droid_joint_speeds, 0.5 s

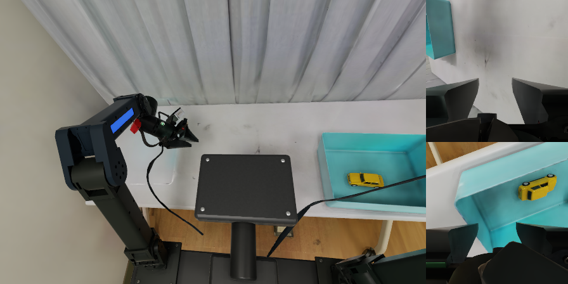R joints -64 117 79 -48 -31 -46, 246 -554 133, 49 16 -85, 21 93 30, 58. L joints 9 114 82 -67 44 12, 349 186 178, 1 -71 -71, -3 71 -71, 41. Camera 1 -1 778, 50 16 -85, 10 -99 -13

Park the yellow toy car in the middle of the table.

[0.71, -0.14, 0.00, -0.29, 0.61, 2.24, 0.06, 0.00, 0.00, 0.00, 0.00, 0.00, 0.00, 0.52]
